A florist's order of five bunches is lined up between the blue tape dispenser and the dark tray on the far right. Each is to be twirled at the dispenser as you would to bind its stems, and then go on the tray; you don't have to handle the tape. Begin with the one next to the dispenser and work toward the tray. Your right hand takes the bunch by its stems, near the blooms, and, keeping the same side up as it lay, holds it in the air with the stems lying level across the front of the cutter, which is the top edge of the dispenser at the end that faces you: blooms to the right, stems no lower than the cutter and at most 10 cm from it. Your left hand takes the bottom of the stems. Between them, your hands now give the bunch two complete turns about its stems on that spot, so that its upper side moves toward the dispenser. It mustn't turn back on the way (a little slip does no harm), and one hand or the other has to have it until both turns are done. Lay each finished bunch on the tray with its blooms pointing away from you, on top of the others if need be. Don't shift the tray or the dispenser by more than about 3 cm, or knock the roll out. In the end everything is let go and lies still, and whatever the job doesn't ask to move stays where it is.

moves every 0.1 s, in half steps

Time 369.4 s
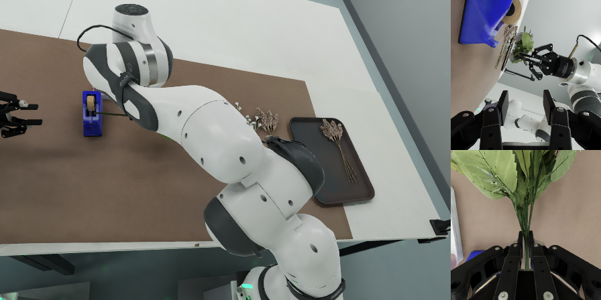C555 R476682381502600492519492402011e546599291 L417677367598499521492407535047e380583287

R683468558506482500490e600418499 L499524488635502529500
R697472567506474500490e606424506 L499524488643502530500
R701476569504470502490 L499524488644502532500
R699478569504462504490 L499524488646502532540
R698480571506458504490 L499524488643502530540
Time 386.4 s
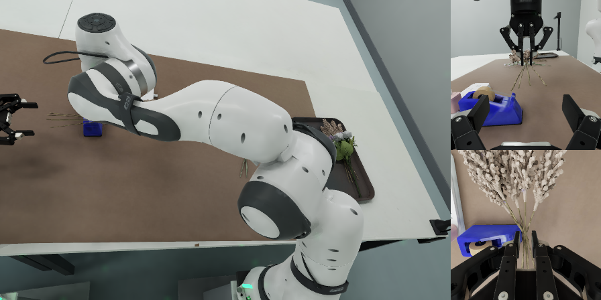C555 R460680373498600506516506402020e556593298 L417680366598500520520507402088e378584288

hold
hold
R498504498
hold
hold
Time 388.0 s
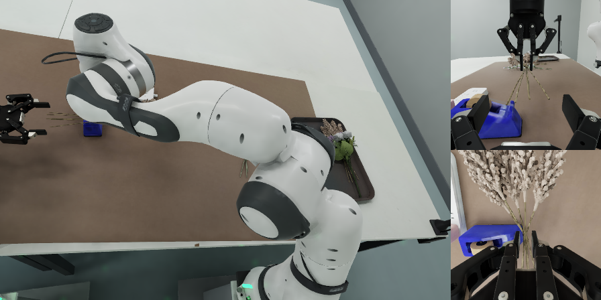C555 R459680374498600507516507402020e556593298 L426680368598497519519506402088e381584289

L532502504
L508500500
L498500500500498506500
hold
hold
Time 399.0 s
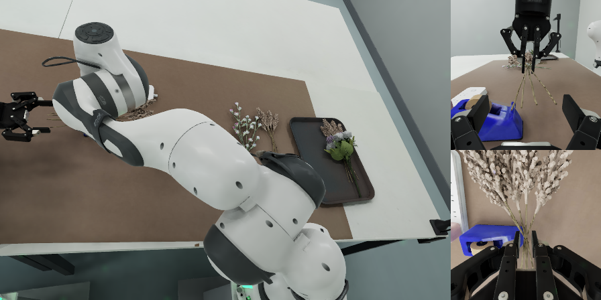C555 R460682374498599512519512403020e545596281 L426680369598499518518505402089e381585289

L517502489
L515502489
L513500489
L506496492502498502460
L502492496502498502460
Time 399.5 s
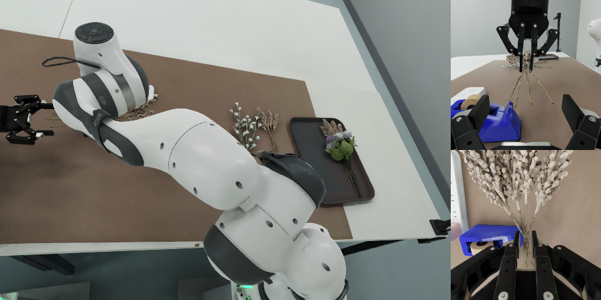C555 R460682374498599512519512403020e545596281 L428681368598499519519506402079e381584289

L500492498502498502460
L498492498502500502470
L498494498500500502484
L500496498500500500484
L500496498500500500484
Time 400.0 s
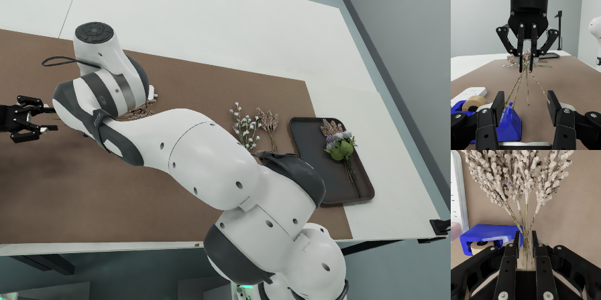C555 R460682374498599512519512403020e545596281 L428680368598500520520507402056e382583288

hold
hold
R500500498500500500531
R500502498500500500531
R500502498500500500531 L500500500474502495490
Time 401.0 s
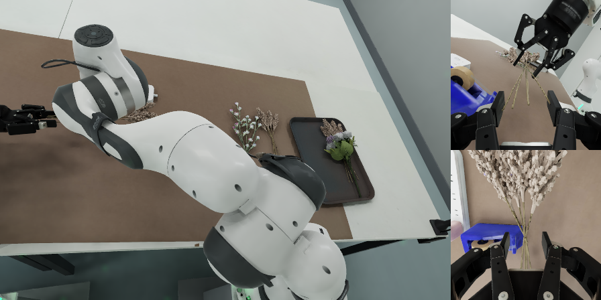C555 R459682374497599515519516403051e545596280 L428680368598500519516446418056e382583287

R504498500526500503500 L498500502351500470490
R508496498530502504500 L498500502349500470490
R510494497532502506500 L496502502349500470490
R512492495532502506500 L496502502353500472490
R512492493522502505500 L496502502393500480490
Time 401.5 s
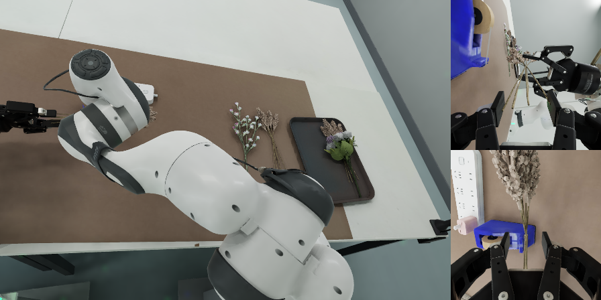C555 R458683375494594534520534408051e546594272 L429680368598500519501400495056e383583287

R512492493520502505500 L496502502391500480490
R510492497524502505500 L496504502379500477490
R508490500528502508500 L494504500361500472490
R506492496530502508500 L494504500353500472490
R506494496530502508500 L494504500351500472490
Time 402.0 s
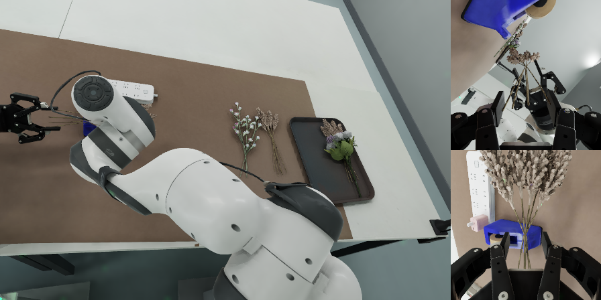C555 R459682375490587548518549415051e547592265 L429680368598500520486428568056e383583287

R504494498532502508500 L496504500349502470490
R504494502534502506500 L496502500347502470490
R502494506536502506500 L496502500347502470490
R499496510536502504500 L494502500347502470490
R495496512534502504500 L494502502351502470490
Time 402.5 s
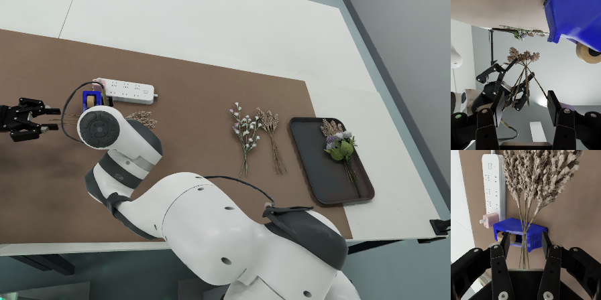C555 R460682374486578562515563424051e546594257 L429680368598500520480518596056e383583287

R495496512526502501500 L494502502391502478490
R493494514522502501500 L494502502389502478490
R493492514520502501500 L494502502379502475490
R493490512516502501500 L494502502361502470490
R495492510512502501500 L494502502353502470490
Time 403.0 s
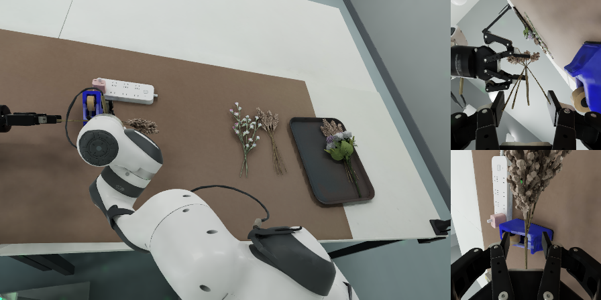C555 R460682375486572568514570430051e543598251 L429680368598501520489584554056e383583287

R494494508510500501500 L494502502352502468490
R494494506508500500500e489516485 L494504504350502468490
R494494506508500500500e489516485 L496504504350500468490
R496496504506502500500 L496506504349500470490
R496498502 L496506504369500473490
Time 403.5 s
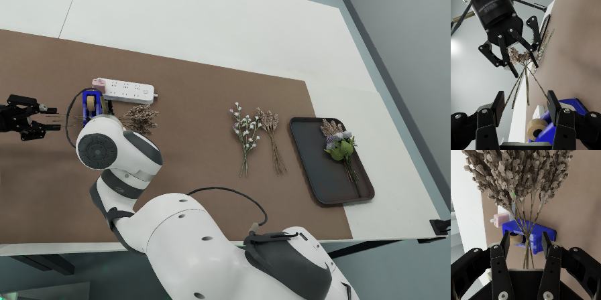C555 R460681375486569571514572432051e542599250 L429680367598501519507593463056e383583287

L496504504389500476490
L494504506427500484490
L494504506459500490490
L494504506478500493490
L496504506488500495490
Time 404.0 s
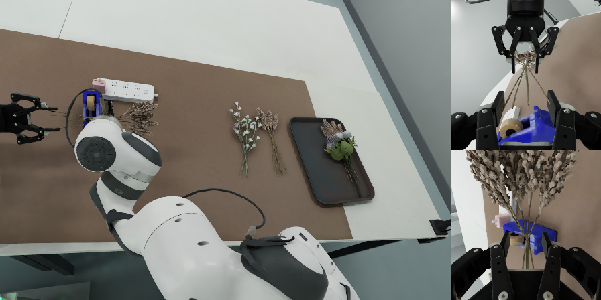C555 R460681376487568572514573433051e542600249 L429680367598501519513572432056e384583287

L496504506492500496490
L496504506492500496490
L496504506494500498490
L496506506
R500502500498498500460 L498506506
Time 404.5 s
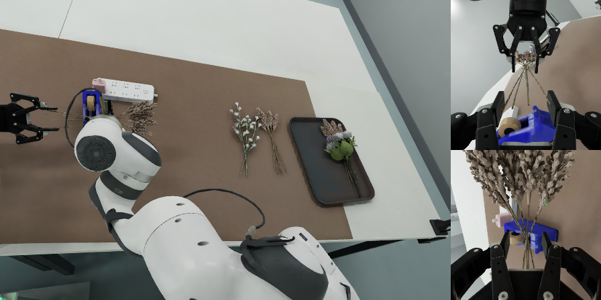C555 R459681376486568572513573433051e542600249 L428679367598501519513570429056e384583287

R500502500500498498460 L500506504
R500502500500498498460 L500506504
R500502500500498498465 L500504504
R500502500500498498479 L500506502
R500502500500498498480 L500504502
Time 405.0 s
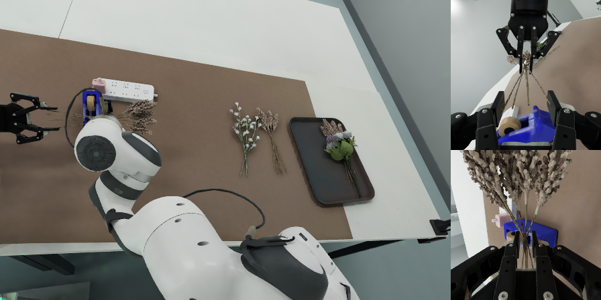C555 R459681375486568572513573433020e542600249 L428679368598500520514569429056e384583288

R500502500500498500480 L500504502
R500502500500498500480 L500504502
hold
hold
hold
hold
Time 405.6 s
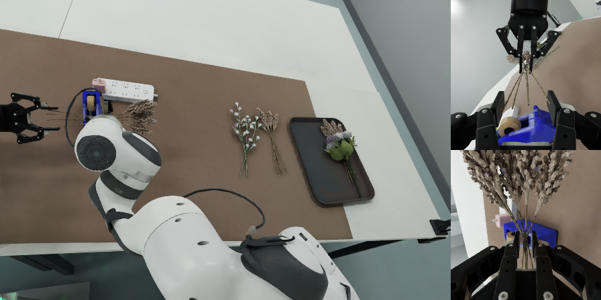C555 R460681376486568572513573433020e542600249 L428680368598499519514569429056e383584289

L498502498500500502533
L498502498500500502533
L490502497502500502533
L480502493502500500521
R504502500492502500490 L465502488526500505508
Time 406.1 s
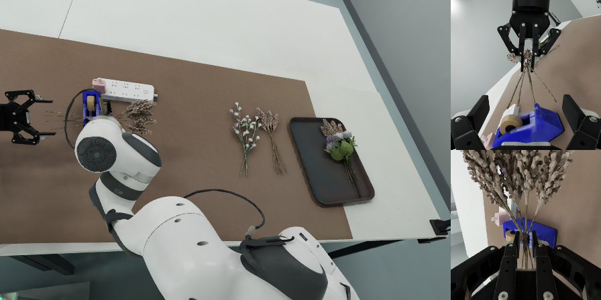C555 R459681375486568572514573433020e542600249 L427680369598500520514570430089e383584289

R504500500484502497490 L451502483548502509500
R504502500470502494490 L451500481587502515500
R500498496458502494490 L455496482617502518500
R494490494448502495490 L471496484637502522500
R492482492444500495490 L485494485645504524500
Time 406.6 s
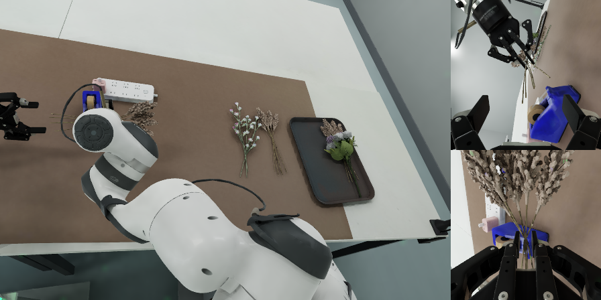C555 R460684376490578562517563424020e543597256 L420681368598502520504597475089e381584289

R492478492444500495490 L493494488647504526500
R495478490446500495490 L497492488649504526500
R495482488448500493490 L497490488649504526500
R497486488448500493490 L497490488651504526500
R497490490450502491490 L497490488651504526500
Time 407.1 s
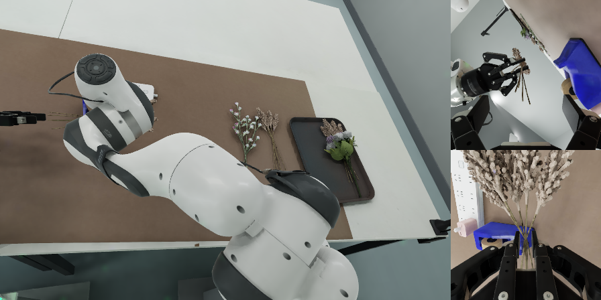C555 R460683375493595530519531407020e547593273 L419682368598502520484568571089e381585289

R498492492451502489490 L499490488647504526500
R498492496466502490490 L499490488607504518500
R498498502468502490490 L499492488607502518500
R496506500465502488490 L499492488617502520500
R498510500465502486490 L499492488635502525500
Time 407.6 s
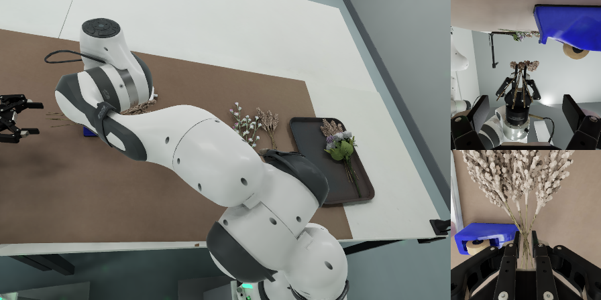C555 R460681372496600504520505402020e545596283 L419681368598501520480493598089e380585289

R498508506467502486490 L499492488643502526500
R521506515481502489490 L501492488647502528500
R543504518489502489490 L501494488649502528500
R589498523494502492490 L501494488649502528500
R625490525496502492490 L501494488645502528500
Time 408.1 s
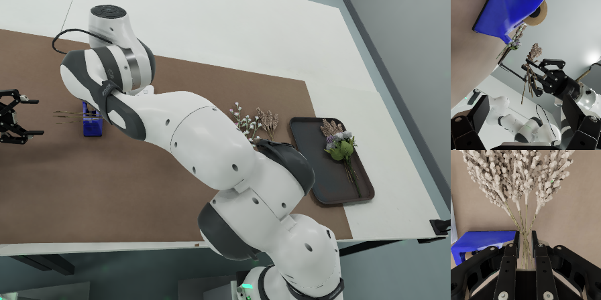C555 R465682377499600494521495402020e544600290 L419681368598500520490414550089e380585289

R611490514496502494490 L499496488605500520500
R635480521496500496490 L499496488607500520500
R655476529498494496490 L499496488617500522500
R680476544500484494490 L501496488637500528500
R694480551500476496490 L501498488643500528500
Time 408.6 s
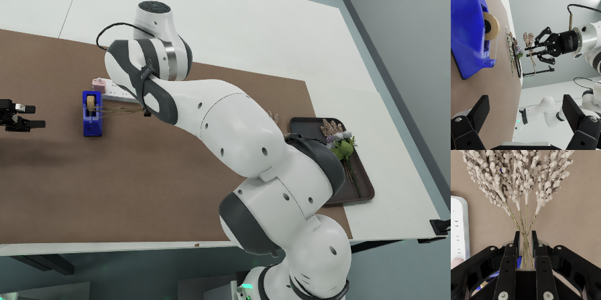C555 R486679385500600494524494403020e551593290 L419681368598500519503402483089e380585289

R695486555500466498490e598438511 L501498486647500528474
R693492555500460500490e597446515 L501496486649500528474
R691494553500452500490 L501498486645500528474
R633494527500466500490 L501498486607500520492
R629496525500462500490 L501498486607500520500
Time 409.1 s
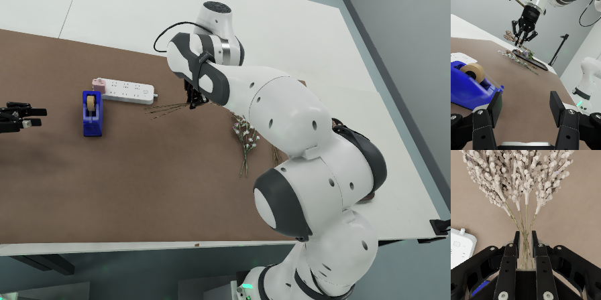C555 R522678401499600495550496414020e566586294 L419681368598500519518460410062e379585289

R635496527502452500490 L501498486597500519500
R662498539502440500490 L501498486595500517500
R686498540502436500490 L501498486563500511500
R696496537502434500490 L501498486536500506500
R697494525502432502490 L501498486516500503500
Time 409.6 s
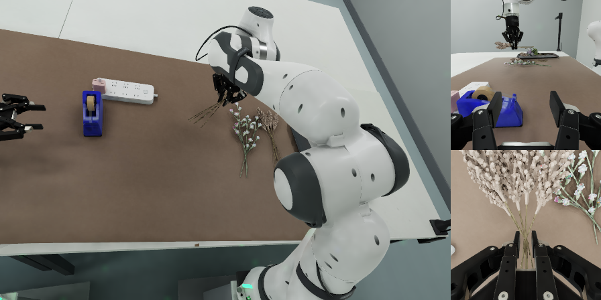C555 R548678410499600497578500437020e574583298 L419680368598500520520503402062e379585289

R693492515502432502490 L501498486510500501500
R692492505502432502490 L501498486506500500500
R692494497502434500490 L501498486
R691494482502436500490 L501500486
R692496474502440500490e577478484 L501500488
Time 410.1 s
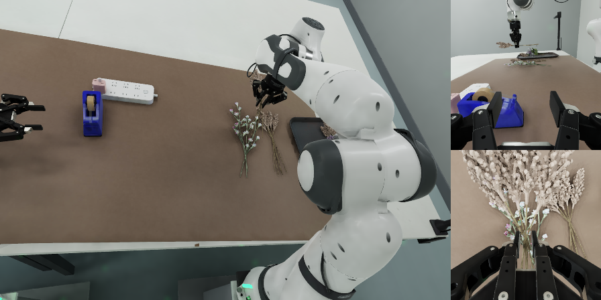C555 R588678416496600499598504482020e586581300 L419681367598500519519507402062e379585288

R688494460500446500490 L503500490
R687494450500450502490 L502498494
R682492440500456502490 L502496496
R676494434500462502490 L502496498
R676498430500474500490 L500494500
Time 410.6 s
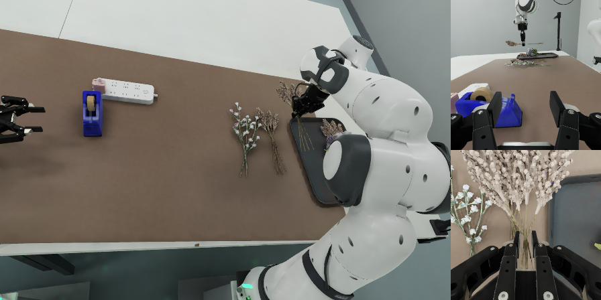C555 R621678411494600500599506512020e596579299 L419681366598500520519507402062e378585288

R676504428498484498490 L500494500
R666534429496492498490 L500494500
R656564432 L500494500
R615608448 L500496500
R580644464496504498490
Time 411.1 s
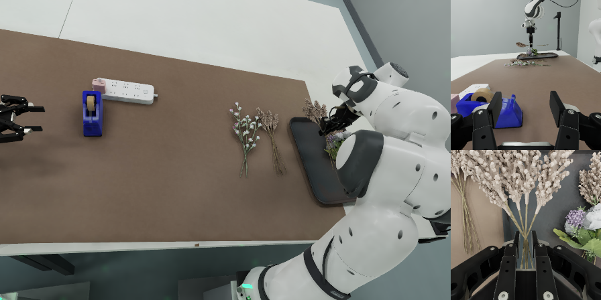C555 R654686399493600502598507520020e602579300 L419680366598500519519507402062e378584288

R545646480494504496490e488540577
R521634489492504494490
R508602494492502496490
R504574496494502498490
R504540496
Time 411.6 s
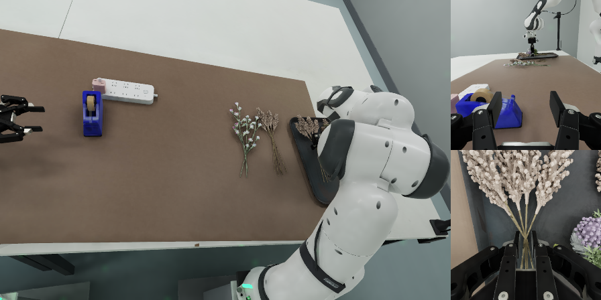C555 R657707398496600500598504520020e600585311 L419680366598500519519507402062e379584288

R506518494
R504506494
R504502494
R502502496
R502502496
R502502496
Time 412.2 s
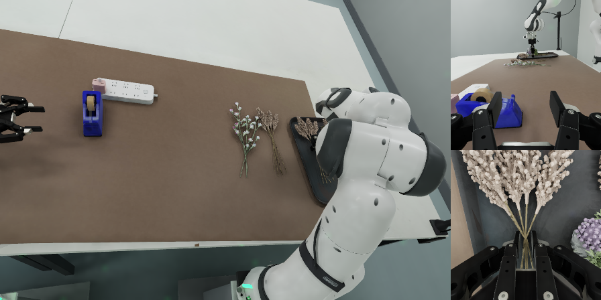C555 R658708398496600500598504520020e599586312 L419680366598500520520507402062e379584288

hold
hold
hold
R496498500
hold
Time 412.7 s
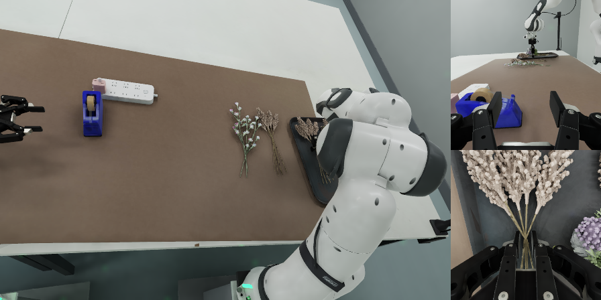C555 R658709397496600499598505520020e600586312 L419680366598500520520507402062e379584288

hold
hold
hold
hold
hold
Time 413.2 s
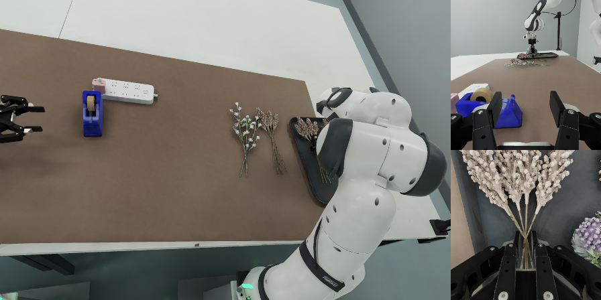C555 R658708397495600499598505520020e600586312 L419680366598500520520507402062e379584288

hold
R502500498500502500517
R502500498500502500517
R502500498500502500517
R500498500500500500511
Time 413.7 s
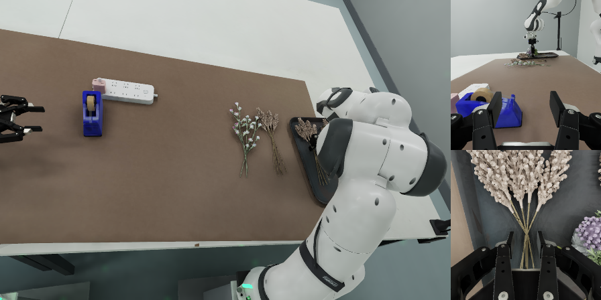C555 R658708397495600499598505518037e600586312 L419680366598500520520507402062e379584288

R500476500
R500454500
R498410498
R494370492
R459344480
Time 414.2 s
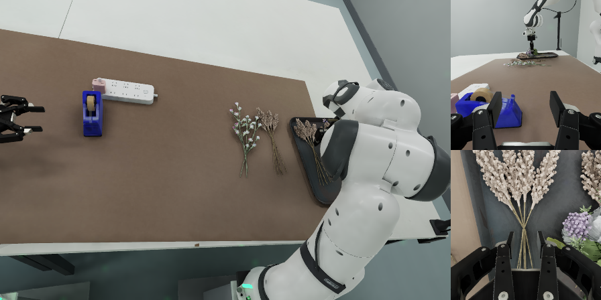C555 R659697399496600498598505518037e601584308 L419680366598500520519507402062e379584288

R426332470
R376368455502500500500
R343406445504502500500
R317456436504504500500
R306488429
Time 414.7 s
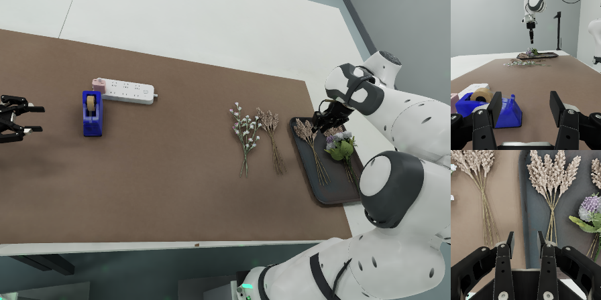C555 R637675394498600498599502513037e607574285 L419680366598500520519507402062e379584288

R302504427504502500500
R308508429506502498500
R313508434506504498500
R317508436508502496500
R325530440508502496500
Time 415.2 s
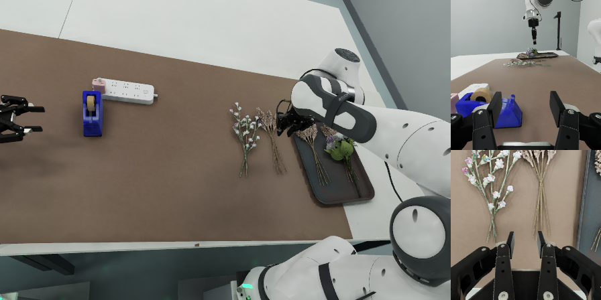C555 R604675384499600497600501509037e612573272 L419680366598500520519507402062e379584288

R331550443508500496500
R372590453506498498500
R412620463506496498500
R457622478
R483612489
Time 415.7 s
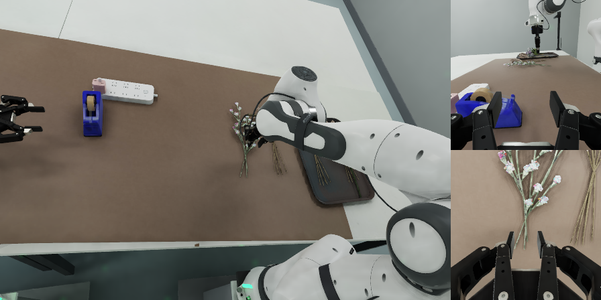C555 R581688377500600500600500508037e609572272 L419680366598500520519507402062e379584288

R490576495
R492544500
R492522500
R492512500
R492508498
